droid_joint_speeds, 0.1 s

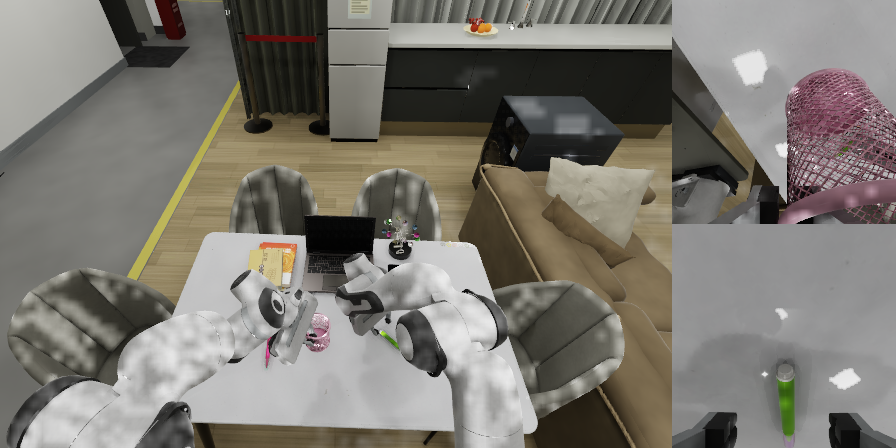R joints 10 42 8 -102 -20 110 32, 521 -166 51, -41 -38 -83, 69 -73 -1, 51. L joints -3 -6 -17 -145 -54 128 -10, 387 63 226, -17 -60 -78, 96 -28 0, 8. Camera -44 -16 1135, 70 1 -71, 1 -100 0

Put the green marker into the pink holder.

[0.03, 0.01, -0.02, 0.02, 0.01, -0.02, -0.01, 0.31, 0.00, 0.00, 0.01, 0.00, 0.01, 0.00, 0.00, 1.00]
